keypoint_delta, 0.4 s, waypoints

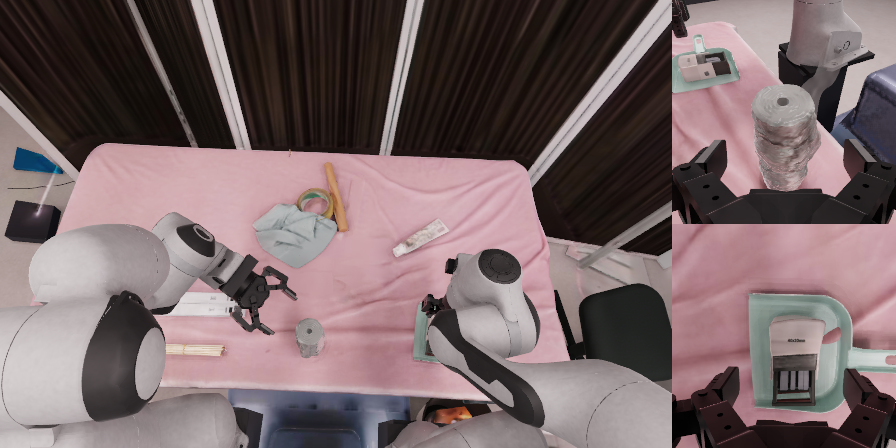R 282 954 250, 0 100 0, 98 0 -21, 76. L -105 923 245, 75 49 -45, -51 0 -86, 85. Camera 1077, 2 89 46, 100 -2 0

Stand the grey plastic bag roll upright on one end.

done
